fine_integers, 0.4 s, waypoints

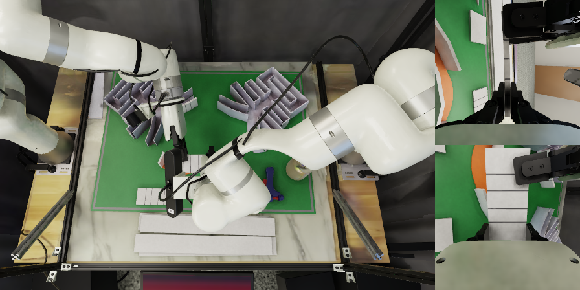R -105 -32 170, 57 3 -82, 82 -1 57, 55. L -83 53 175, -82 -16 -56, -57 4 82, 7. Camera -332 -57 970, 34 1 -94, 0 -100 -1
-10532,-3207,16990,18811,18842,6260,5459,-8298,5304,17528,16266,-15499,-6912,680

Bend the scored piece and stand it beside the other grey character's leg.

-10256,-3451,16702,18814,19731,7702,4222,-8127,5277,17358,15328,-16002,-6559,0
